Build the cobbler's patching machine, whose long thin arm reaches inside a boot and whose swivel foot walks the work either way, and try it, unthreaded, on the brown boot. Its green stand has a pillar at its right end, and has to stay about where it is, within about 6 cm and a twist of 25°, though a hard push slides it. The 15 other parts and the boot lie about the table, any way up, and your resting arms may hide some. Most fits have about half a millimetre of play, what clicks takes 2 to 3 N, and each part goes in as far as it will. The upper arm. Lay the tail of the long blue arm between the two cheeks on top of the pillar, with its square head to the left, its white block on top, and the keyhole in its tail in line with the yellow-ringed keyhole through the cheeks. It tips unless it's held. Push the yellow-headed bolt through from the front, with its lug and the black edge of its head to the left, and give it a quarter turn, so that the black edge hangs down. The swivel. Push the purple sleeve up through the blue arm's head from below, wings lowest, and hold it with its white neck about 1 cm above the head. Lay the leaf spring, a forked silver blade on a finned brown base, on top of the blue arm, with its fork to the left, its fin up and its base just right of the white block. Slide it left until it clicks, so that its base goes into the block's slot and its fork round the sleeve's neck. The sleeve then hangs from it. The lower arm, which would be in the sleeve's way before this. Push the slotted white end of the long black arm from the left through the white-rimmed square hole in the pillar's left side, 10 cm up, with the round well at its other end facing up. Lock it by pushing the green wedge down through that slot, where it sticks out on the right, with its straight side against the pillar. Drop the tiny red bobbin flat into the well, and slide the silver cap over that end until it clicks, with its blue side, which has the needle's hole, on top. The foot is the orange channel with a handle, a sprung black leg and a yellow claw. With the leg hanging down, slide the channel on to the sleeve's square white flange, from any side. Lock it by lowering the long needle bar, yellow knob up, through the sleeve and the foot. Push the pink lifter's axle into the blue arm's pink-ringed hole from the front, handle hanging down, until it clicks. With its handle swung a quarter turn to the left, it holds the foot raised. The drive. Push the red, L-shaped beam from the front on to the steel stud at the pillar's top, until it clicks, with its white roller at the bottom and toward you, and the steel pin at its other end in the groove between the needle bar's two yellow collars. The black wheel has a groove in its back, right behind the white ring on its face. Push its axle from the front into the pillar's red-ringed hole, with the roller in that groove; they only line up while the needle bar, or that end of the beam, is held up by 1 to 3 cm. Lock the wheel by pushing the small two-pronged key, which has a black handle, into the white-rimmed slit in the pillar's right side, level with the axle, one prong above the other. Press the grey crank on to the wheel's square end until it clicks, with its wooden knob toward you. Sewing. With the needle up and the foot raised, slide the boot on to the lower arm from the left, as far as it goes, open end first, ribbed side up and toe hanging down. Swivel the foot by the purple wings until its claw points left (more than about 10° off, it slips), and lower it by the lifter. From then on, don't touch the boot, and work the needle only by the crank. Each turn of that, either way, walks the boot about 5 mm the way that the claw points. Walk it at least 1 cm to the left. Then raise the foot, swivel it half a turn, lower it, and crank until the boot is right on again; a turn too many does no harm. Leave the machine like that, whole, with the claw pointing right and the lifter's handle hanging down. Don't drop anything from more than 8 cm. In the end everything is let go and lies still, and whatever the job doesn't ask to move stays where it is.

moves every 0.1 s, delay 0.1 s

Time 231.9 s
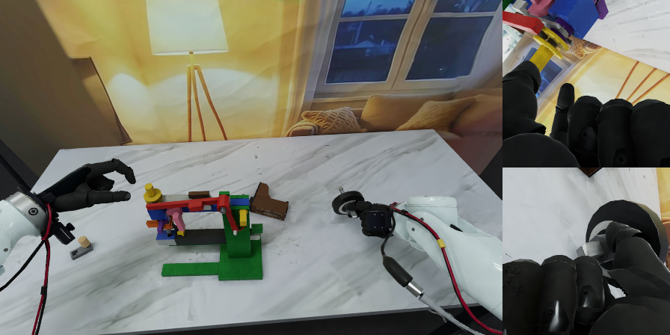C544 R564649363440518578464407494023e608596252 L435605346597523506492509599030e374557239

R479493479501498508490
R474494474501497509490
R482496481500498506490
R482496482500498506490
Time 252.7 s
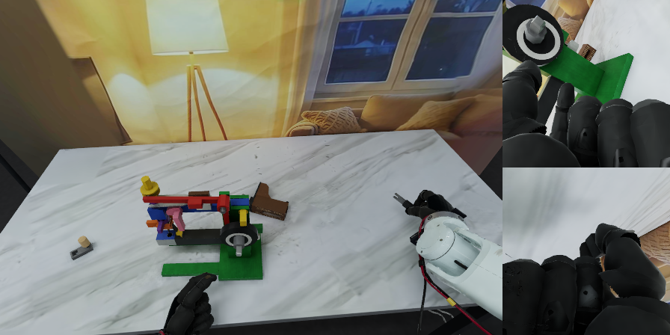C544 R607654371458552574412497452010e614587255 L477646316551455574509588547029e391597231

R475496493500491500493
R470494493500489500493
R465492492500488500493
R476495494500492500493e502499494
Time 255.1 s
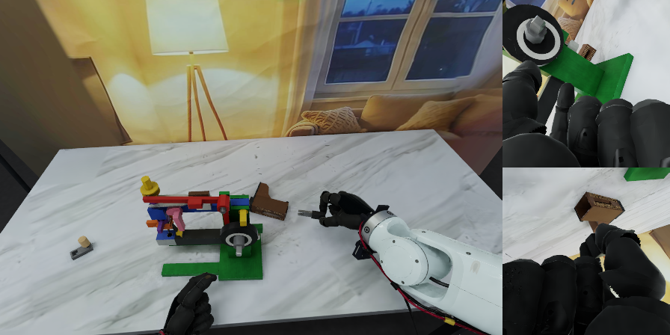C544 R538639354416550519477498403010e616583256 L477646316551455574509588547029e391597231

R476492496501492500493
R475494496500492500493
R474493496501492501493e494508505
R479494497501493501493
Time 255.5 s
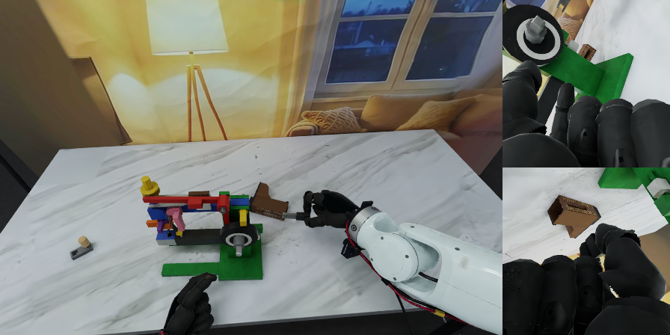C544 R528637352414550510488499401010e615584258 L477646316551455574509588547029e391597231

R484495498500495501493
R492497500
R494497499500498500493
R493498498500498500493
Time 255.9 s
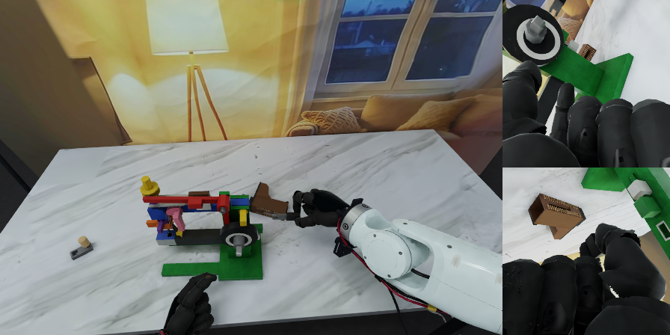C544 R524636351414550506493499400010e613586260 L477646316551455574509588547029e391597231

R491497499501497500493
R490497499500497500493
R492498499500498500493
R493497499500498501493
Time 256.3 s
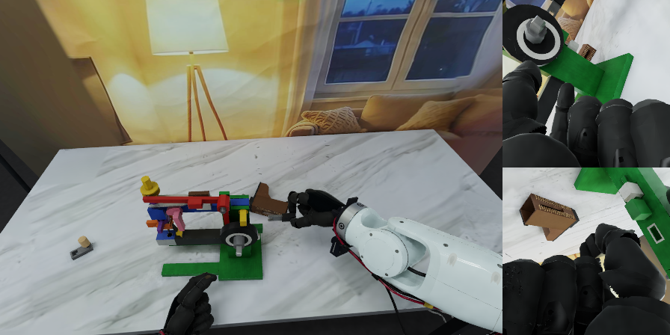C544 R521635350414550503496499400010e613586260 L477646316551455574509588547029e391597231

R494498499
R496498500
hold
hold
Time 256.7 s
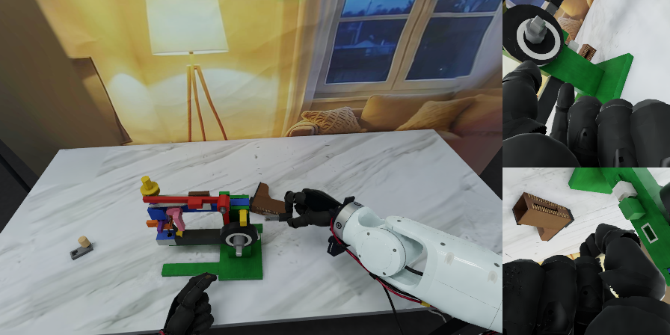C544 R520635350413550502497499400010e612587261 L477646316551455574509588547029e391597231

hold
R494500499498502499493
R489501499496505499493
R489499498498503500493
R491499499
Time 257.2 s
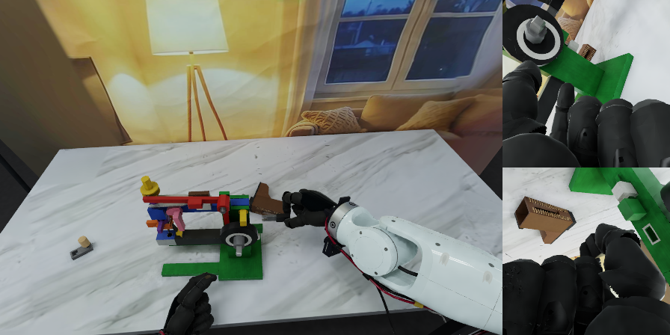C544 R517635349414551504493496400010e611588262 L477646316551455574509588547029e391597231

R492500500
R491499500
R495500500
R495499500
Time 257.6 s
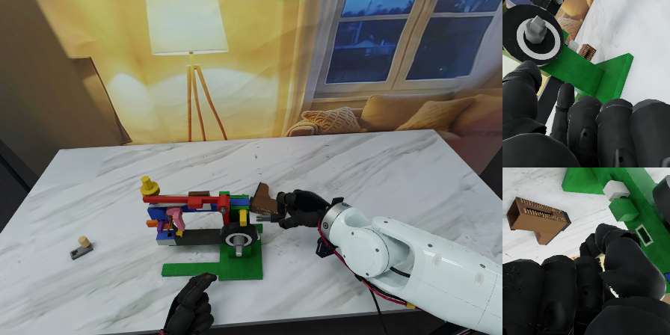C544 R515635349414551504493496400010e610589263 L477646316551455574509588547029e391597231

R494500501
R492500500
R494500500
R497500500
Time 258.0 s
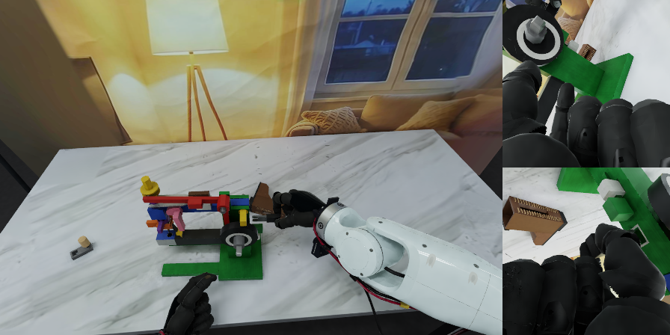C544 R512635349414551504493496400010e608590264 L477646316551455574509588547029e391597231

hold
hold
hold
R498500501499501500493
R496500501498501501493
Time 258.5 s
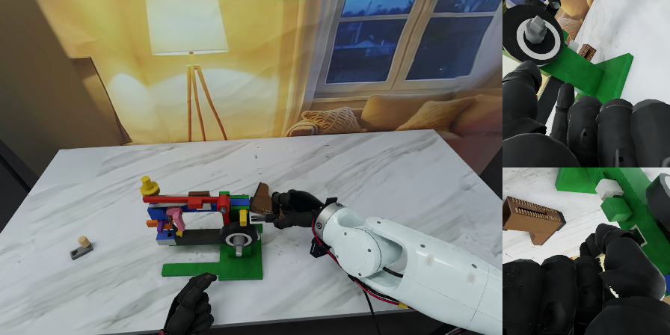C544 R512635349414551504493496400010e608590264 L477646316551455574509588547029e391597231

R494499500
R494499501
R496500501
R497499500
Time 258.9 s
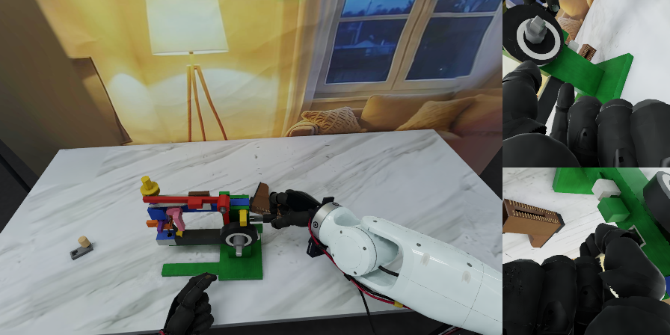C544 R510635349414550504492494400010e607591265 L477646316551455574509588547029e391597231

hold
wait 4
R493499500
R488499500
R489499500
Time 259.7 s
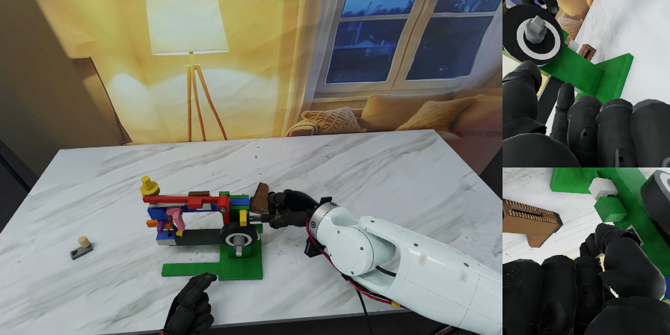C544 R507635349414550504492495400010e606592265 L477646316551455574509588547029e391597231

R491500500
R492501500
R492501500
R493501500
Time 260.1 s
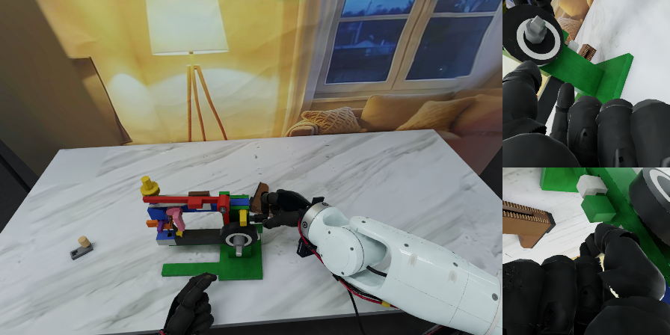C544 R505635349413550504492495400010e604593266 L477646316551455574509588547029e391597231

R493501500
R492501500
R495501500
hold
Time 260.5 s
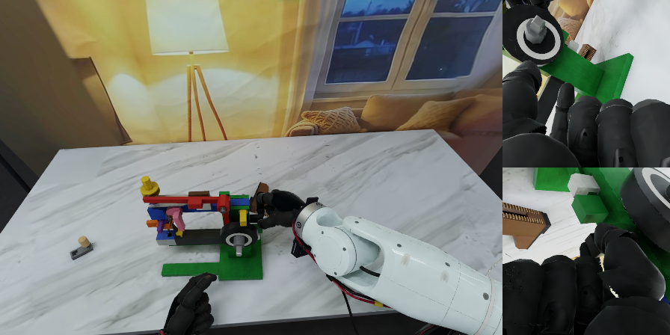C544 R502635349414550504492495400010e602594267 L477646316551455574509588547029e391596231

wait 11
R499500500500500500514 L485500501501502506509
R500500500500500500510 L470500502502503512509
R500500500500500500505 L472499503502502511505
R504502500500500500511 L472499503502502511500
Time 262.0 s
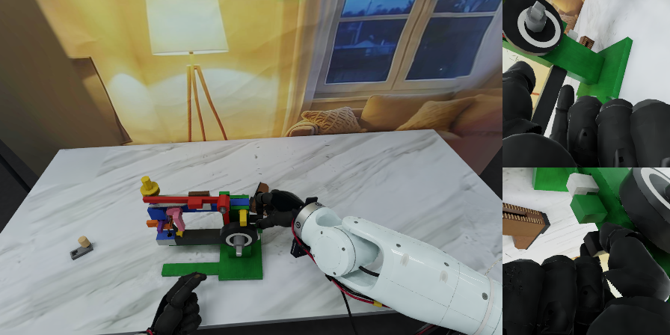C544 R502635349413550504492495400015e602594267 L469647316557461572500588548036e386590231

R507503499500500500512 L468499503502504513500
R509505499499501499506 L466499504502503513500e485476495
R515499498 L467498504503503513500e487477494
R521492498 L464500502503503514500
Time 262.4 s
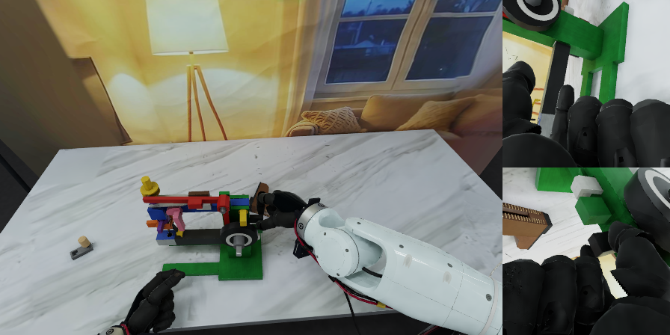C544 R504635349413550504492494400025e604593266 L457646317567470568487586550036e381581231

R522490500 L466501502502503514500
R519493487499502503500 L467500502502504514500
R517495474497504507500 L465499503502504514500
R515499471496505506500 L466500503502503513500
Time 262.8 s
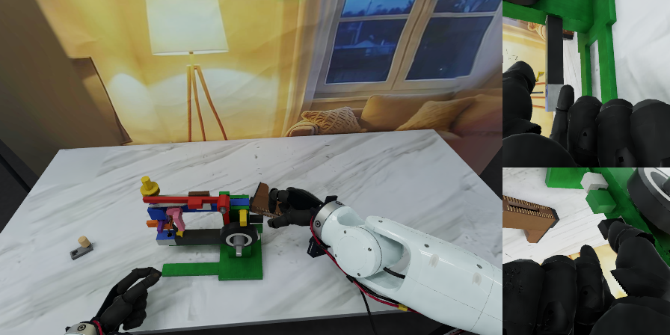C544 R512631344411545506490493401025e610589261 L443647317575482564474581553036e377572231

R511501469497505506500 L466500503502503513500
R508502465496506508500 L464500503502504515500
R506504465495505507500 L466500503502503514500e495480498
R505504473496504505500 L466500503502503513500e497482499
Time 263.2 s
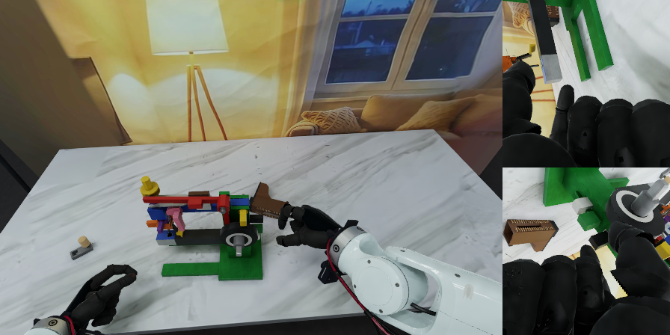C544 R515630334408537510484488402025e615586253 L432647317579494561463574556036e374563231

R504503479497503504500 L464502502502504514500
R504503483498502503500 L466501502502503514500
R503503491 L466501504502503514500
R502503497 L465503505502504515500
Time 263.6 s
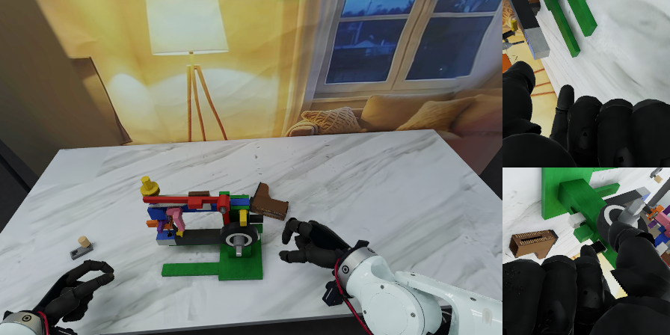C544 R516630326406532512482484403025e618584248 L417647318582509556452564560036e373556232

R502502500 L468503506502503513500
R502502500 L469504508502503513500
R502502500 L467506510503504515500
R502501500 L471505510503503513500
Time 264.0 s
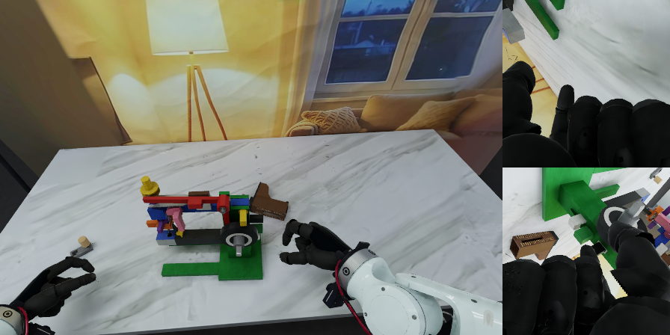C544 R516630326406532512482483403025e618584248 L404649320582525552444552564036e373554232

R502501500 L473507512502502513500
L472510514502503515500
L475507513503503512500
L476509515503503511500
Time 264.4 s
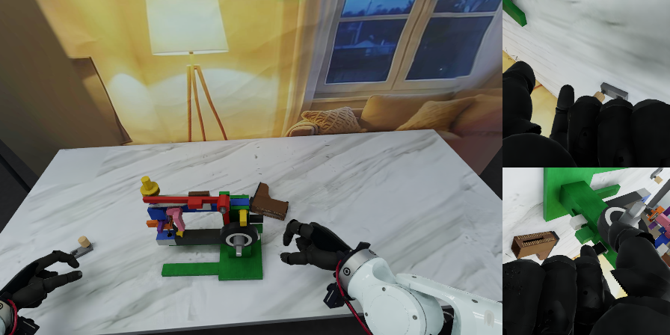C544 R516630326406532513481483403025e618584248 L395652324578538549438540567036e373556232

L474513518503503514500
L476510517503502512500
L477510518502502512500e505526493
L474513520502503514500e508532493
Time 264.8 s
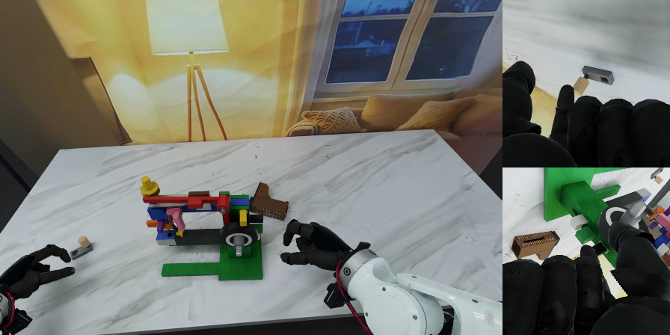C544 R516631326406532513481483403025e618584248 L386657329573550546436527572036e374563232

L475512516503501511500
L478512514503501510500
L481510515502502510500
L483509514502502509500
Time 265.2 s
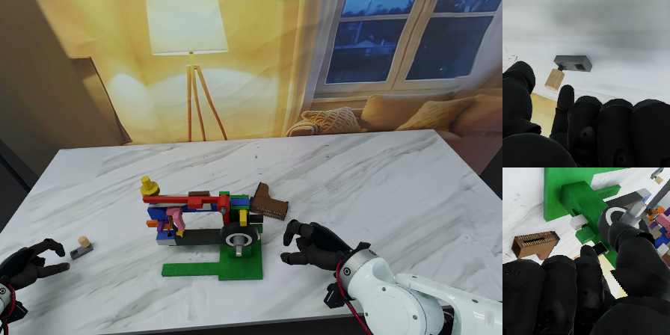C544 R516631326406532513481483403025e618584248 L376663335564563544436513575036e378574231

L486507512502501507500
L492505507501500504500
L494504505501501504500
L493504505500501504500
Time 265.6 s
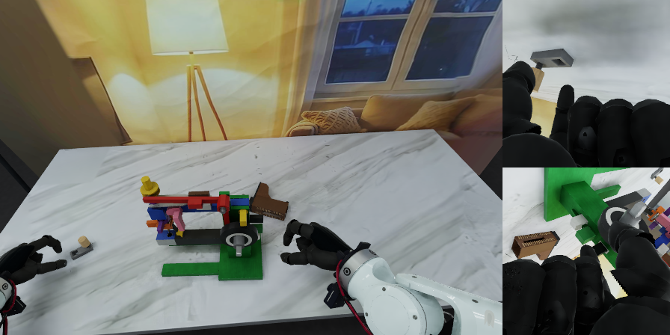C544 R516631326406532513481483403025e618584248 L372665338560566544436507576036e379579233

L493504505500501504500
L495503505501501503500
L496504504501501503500
L495504504501501503500
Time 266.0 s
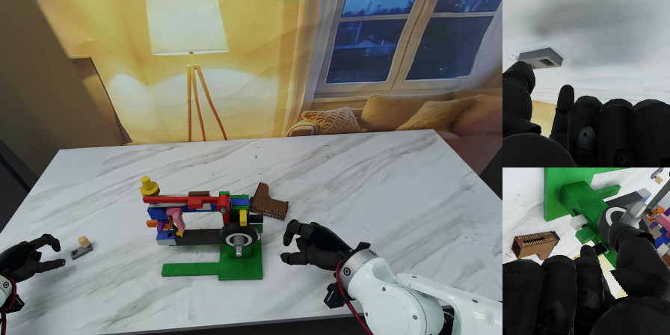C544 R516631326406532513481483403025e618584248 L369667340557570544437503577036e381581235

L495503504501501503500
L497501503
hold
hold
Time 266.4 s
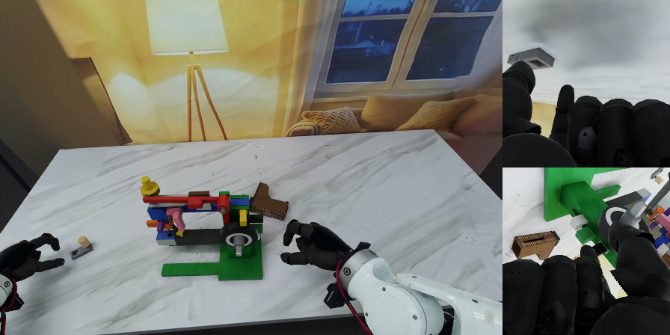C544 R516631326406532513481483403025e618584248 L368667341555571544437501578036e382583236

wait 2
L505507504
L509513508500499499500
L511514508
L509511507
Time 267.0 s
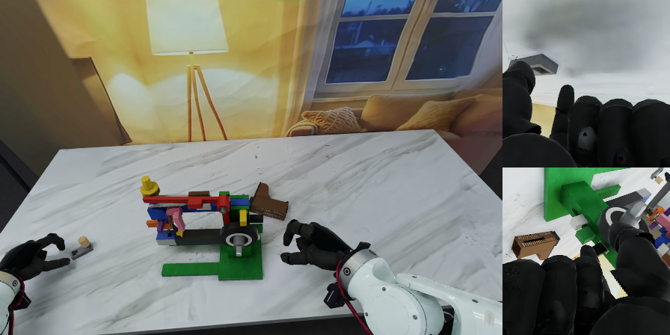C544 R516631326406532513481483403025e618584248 L371671343556570544437501578036e384586237

L507510506
L507510506
L506505505500500500489
L506499505500500500489
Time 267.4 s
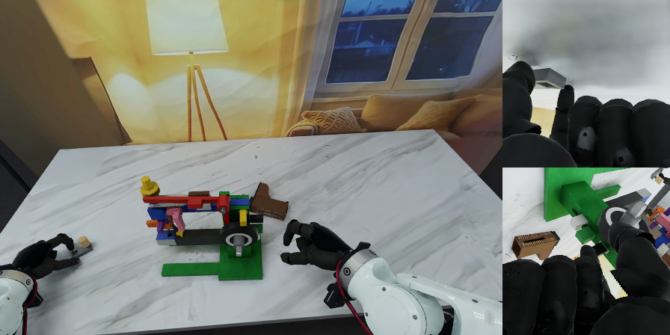C544 R516631326406532513481483403025e618584248 L373674345556570544437501577035e386590239

L503497503500500500488
L503498502500500500494
L500499501500500500478
L499499501500500500480
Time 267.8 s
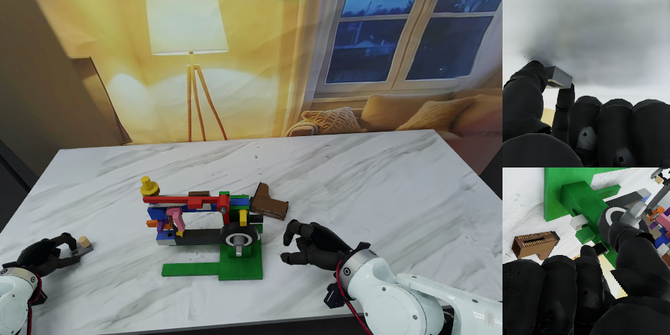C544 R516631326406532513481483403025e618584248 L374674346556570544437501578023e386590240

L499499501500500500480
L499499500500500500481
hold
L500484500
L501468500
L512467497502505505490
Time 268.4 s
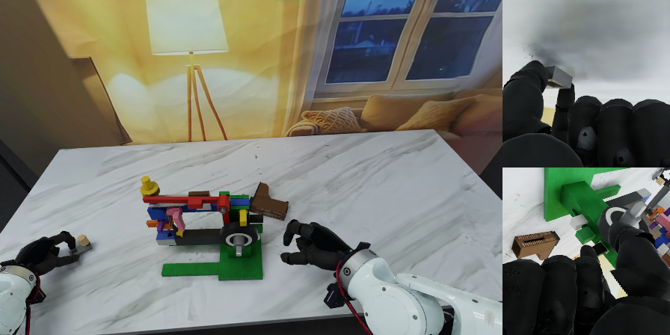C544 R516631326406532513481483403025e618584248 L374668347556570544436502577023e384587238

L526477492504509509490e490485484
L527489491503508507490e495493487
L527494490504508506490
L530495490505510510490
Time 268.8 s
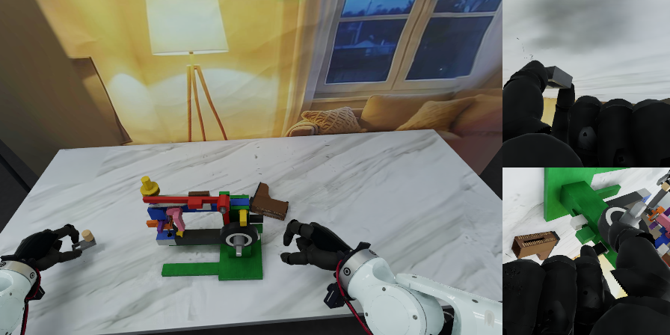C544 R516631326406532513481483403025e618584248 L384661345552574542446490584023e381581233

L528498490504509508490
L529498490504509508490
L532498489504510510490
L530499490503509507490
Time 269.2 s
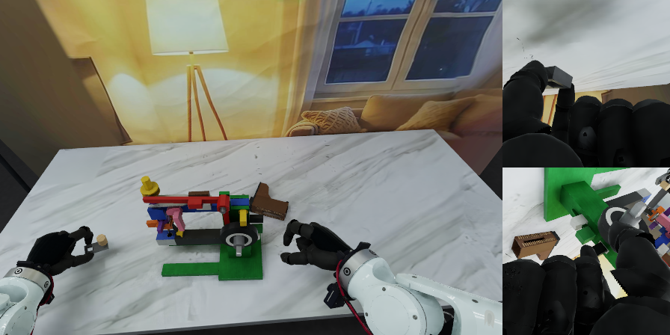C544 R516631326406532513481483403025e618584248 L394660342547578540458480589023e380580232

L529498490504509508490e501503494
L531497490505510511490e502504493
L527498492504508507490
L527498492504509507490
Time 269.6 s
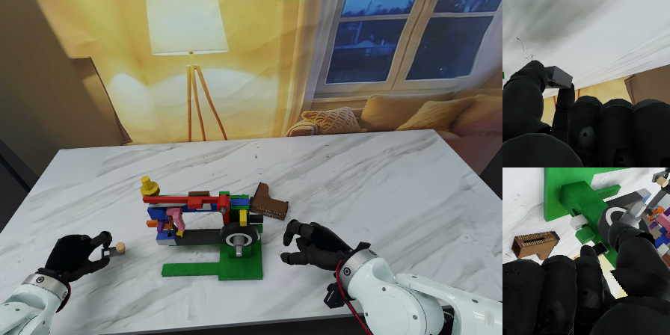C544 R516631326406532513481483403025e618584248 L406659339541582539474470592023e380580230

L532497490506511511490
L523498493504508507490
L521498494504508507490
L524497494506511511490
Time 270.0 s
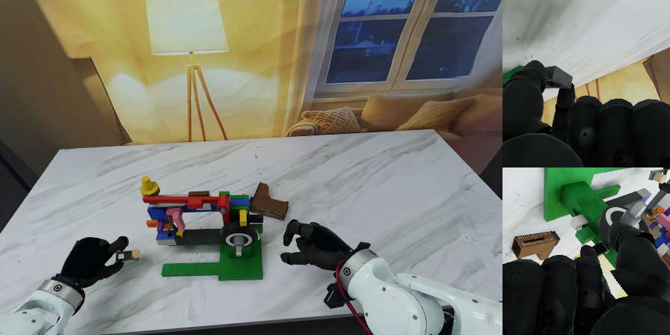C544 R516631326406532513481483403025e618584248 L417658336535585539492461592022e380580230

L529496493506513512490
L527497494506513513490
L524496495506513513490
L522497495506513513490e501503499
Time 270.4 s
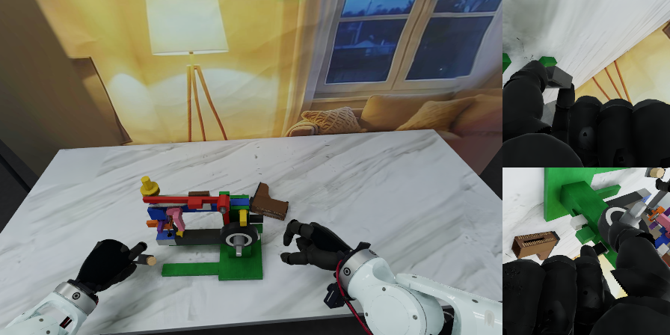C544 R516631326406532513481483403025e618584248 L428657334526588540518455587022e380581231

L519497496507514513490e501503499
L519497496507513512490
L518497497507513513490
L519497497506513513490
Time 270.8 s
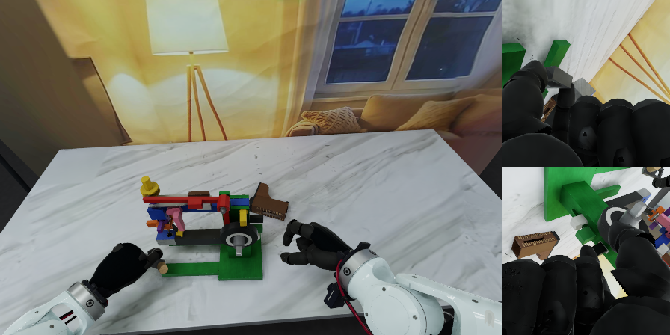C544 R516631326406532513481483403025e618584248 L436656332516588545544453577022e380581232

L518497497506513513490
L519497496507513512490
L520496496507513512490
L521495495506513513490
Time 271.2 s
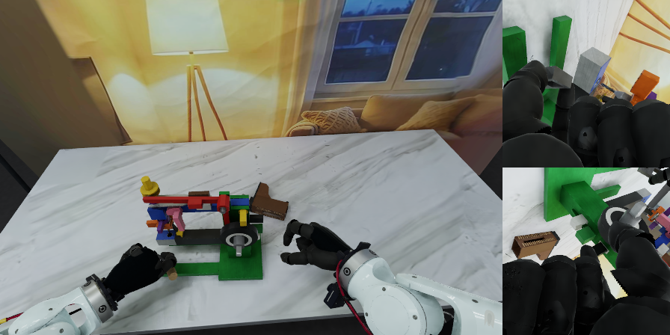C544 R516631326406532513481483403025e618584248 L442655331509587549563457564022e380581234

L524493495506513513490
L526491494507513513490
L530489493507513512490e502505500
L533487492506514512490e503506500
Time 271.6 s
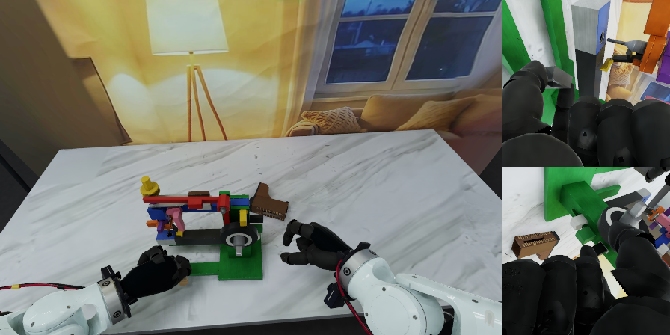C544 R516631326406532513481483403025e618584248 L452653329501583555582468547022e380581236

L534485491506512511490
L535483492506511510490
L530486492504509507490
L529486492504508506490
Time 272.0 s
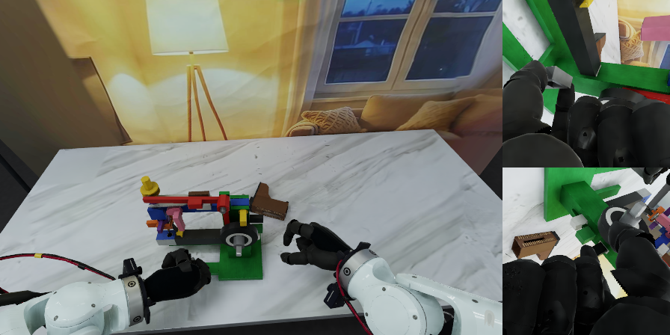C544 R516631326406532513481483403025e618584248 L465648326497579561593480530022e382583237

L531485491505508508490
L536483490505509508490
L534483490504509507490e510516504
L530485492504508506490e511515503
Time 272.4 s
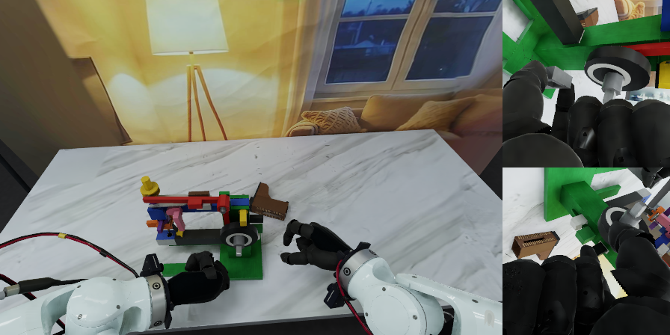C544 R516631326406532513481483403025e618584248 L478643322495575566598492516022e384586240

L525486494503506504490
L520489495503505503490
L515492496502504503490
L512494496501503502490
